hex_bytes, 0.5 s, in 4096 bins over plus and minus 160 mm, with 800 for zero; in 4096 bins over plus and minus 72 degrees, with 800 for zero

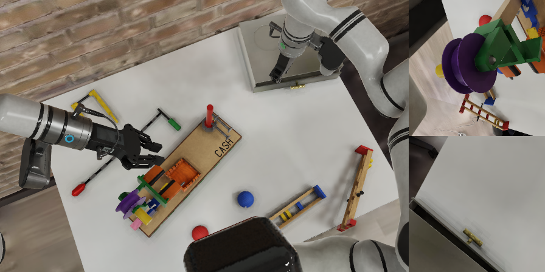R 184 857 400, 3 100 1, -61 3 -79, 25. L -92 708 167, 77 63 -9, -22 39 89, 24. Camera 990, 0 96 27, 100 0 0

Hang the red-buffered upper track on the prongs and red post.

E707749F875E9196E89808008008008008008009CE
